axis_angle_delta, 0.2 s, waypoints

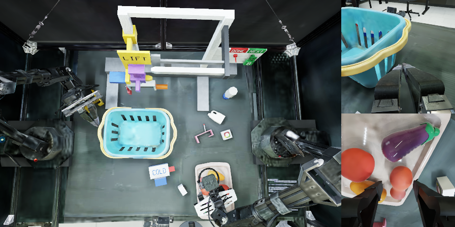R -192 -178 56, 24 9 -97, -36 93 0, 46. L 81 260 100, -84 -49 -22, -51 86 0, 0. Camera 1 -1 899, 14 -3 -99, 0 -100 3

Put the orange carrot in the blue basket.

right position: 1.5 -1.2 1.6; rotation: -0.13 0.24 0.96 12.0; gripper: 6.0
left position: 0.0 0.0 0.0; rotation: -0.86 -0.52 0.01 0.1
